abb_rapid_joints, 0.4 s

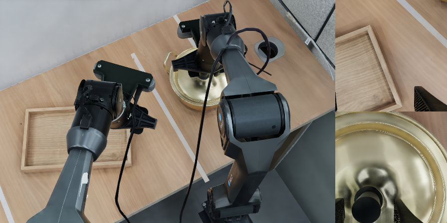R joints -19 96 -62 -1 55 -1, 308 -254 93, 13 -4 -99, -27 -96 0, 45. L joints -37 82 -62 0 59 8, 253 -20 162, 22 -16 -96, -67 -74 -3, 68. Camera -113 48 979, 37 -18 -91, -43 -90 0
T_ROB_R: MoveAbsJ [-19.4,96.2,-61.9,-0.7,54.7,-1.0], vmax, fine, tool0;
T_ROB_R: g_MoveTo 45.0;
T_ROB_L: MoveAbsJ [-36.6,81.6,-61.9,-0.1,59.3,8.4], vmax, fine, tool0;
T_ROB_L: g_MoveTo 68.0;

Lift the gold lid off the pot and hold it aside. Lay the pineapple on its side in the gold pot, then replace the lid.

T_ROB_R: MoveAbsJ [-19.3,90.9,-65.4,-0.5,62.7,0.2], vmax, fine, tool0;
T_ROB_R: g_MoveTo 45.2;
